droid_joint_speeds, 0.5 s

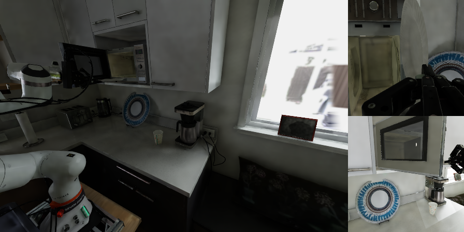R joints 22 -58 16 -143 -56 134 -18, 372 175 572, 96 -22 -19, -19 4 -98, 1. Camera -152 -677 648, 82 44 -36, 47 -89 -2

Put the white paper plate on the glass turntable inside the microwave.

[0.49, 0.57, -0.75, 0.48, 0.14, 0.65, -0.72, 1.00]
